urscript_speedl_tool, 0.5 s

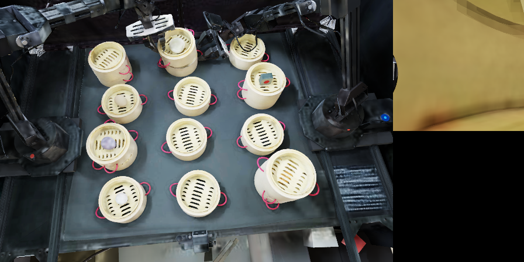R -5 748 619, -84 49 -22, 26 1 -97, 41. L -139 672 575, 17 99 5, -97 17 -16, 12. Camera 778, -2 93 37, 100 2 0

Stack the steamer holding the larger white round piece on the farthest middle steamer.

speedl(in_tool([0.000, 0.000, 0.000, 0.00, 0.00, 0.00]), a=5) # right
rq_move(255) # right
speedl(in_tool([-0.006, -0.007, 0.016, -0.05, 0.04, -0.01]), a=5) # left
rq_move(255) # left
